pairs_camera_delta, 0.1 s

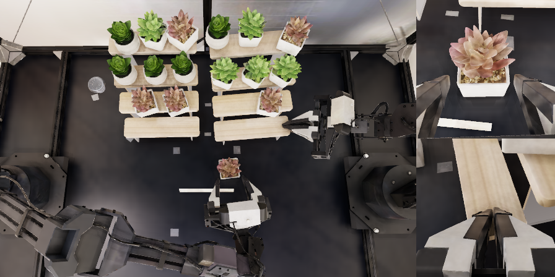R 206 -33 667, -86 -1 50, 13 -97 21, 0. L 58 108 648, -10 -73 68, 99 -11 3, 57. Camera 713, 0 -21 -98

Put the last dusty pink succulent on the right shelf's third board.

R: position x=+2 y=+3 z=+4 rotation rx=-0.3 ry=+1.0 rz=-0.6 | L: position x=+0 y=-8 z=+18 rotation rx=+0.5 ry=+0.6 rz=-0.1 grip=+1
